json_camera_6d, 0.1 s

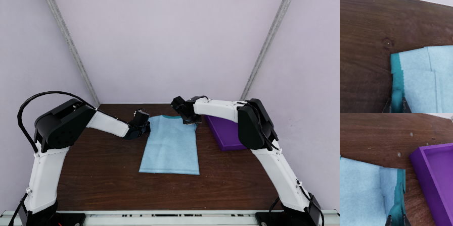R 153 40 746, 40 17 90, 92 -15 -37, 12. L -168 81 784, -3 -6 100, 98 -18 2, 11. Camera 575, 0 -78 -63
{"right": {"position": [0.153, 0.040, 0.746], "rotation": [-0.070, -0.973, 0.219, 0.916, -0.150, -0.373], "gripper": 0.012}, "left": {"position": [-0.168, 0.081, 0.784], "rotation": [-0.176, -0.982, -0.063, 0.984, -0.177, 0.015], "gripper": 0.011}}

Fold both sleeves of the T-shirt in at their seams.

{"right": {"position": [0.151, 0.018, 0.728], "rotation": [-0.104, -0.975, 0.199, 0.883, -0.183, -0.433], "gripper": 0.000}, "left": {"position": [-0.168, 0.079, 0.784], "rotation": [-0.175, -0.982, -0.070, 0.984, -0.177, 0.017], "gripper": 0.000}}
